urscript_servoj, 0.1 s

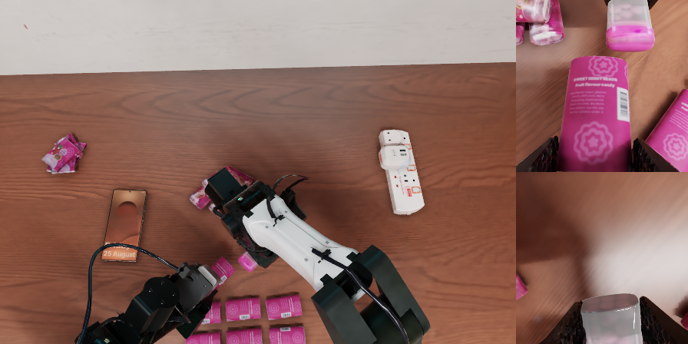R joints 38 109 74 -57 6 87, 279 -64 66, 4 -11 -99, -77 -64 4, 35. L joints -45 64 13 9 2 2, 203 53 68, 51 -53 -68, -73 -68 -1, 42. Camera 53 -43 920, 42 -2 -91, -3 -100 0
servoj([0.6612, 1.9037, 1.2982, -0.9885, 0.1060, 1.5212]) # right
rq_move(162) # right
servoj([-0.7913, 1.1162, 0.2297, 0.1534, 0.0377, 0.0376]) # left
rq_move(143) # left

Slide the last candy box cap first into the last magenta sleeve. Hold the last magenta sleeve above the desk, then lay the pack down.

servoj([0.6709, 1.9053, 1.3294, -0.9904, 0.1201, 1.5406]) # right
rq_move(174) # right
servoj([-0.7809, 1.1207, 0.2293, 0.1803, 0.0990, 0.0742]) # left
rq_move(158) # left
